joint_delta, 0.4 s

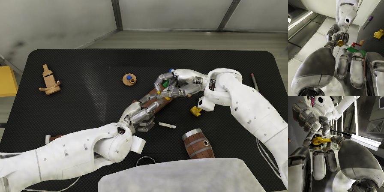R joints 60 -33 24 68 -48 41 11, 457 4 218, -56 83 1, -76 -52 39, 7, tips -35 -89 193, -33 -100 193, -18 -77 99, 1 -78 93, 19 -85 82. L joints 63 -46 -7 104 7 -23 19, 447 -3 170, 29 -93 22, 60 0 -80, 36, tips -49 76 197, -47 120 198, -21 74 101, -1 77 95, 18 83 84. Camera 176 52 786, 42 0 -91, 1 -100 0

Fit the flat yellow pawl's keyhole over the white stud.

R500500500500500500500493t500500500i500500500 L503513503496504493494503t500500500i500500500l500500500
